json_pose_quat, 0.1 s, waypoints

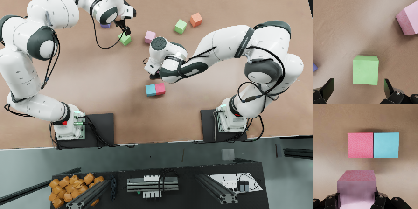R 230 -59 123, 0 0 -100, -13 99 0, 55. L 531 162 115, 4 2 -100, -74 -67 -5, 88. Camera -200 -25 1242, 20 -1 -98, -5 -100 0
{"right": {"position": [0.230, -0.059, 0.123], "rotation": [0.001, 0.064, -0.998, 0.001], "gripper": 0.055}, "left": {"position": [0.531, 0.162, 0.115], "rotation": [0.019, -0.913, 0.406, -0.015], "gripper": 0.088}}

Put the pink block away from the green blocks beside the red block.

{"right": {"rotation": [-0.002, 0.062, -0.998, 0.001], "gripper": 0.015}, "left": {"position": [0.526, 0.159, 0.117], "rotation": [0.000, -0.907, 0.420, -0.001], "gripper": 0.089}}
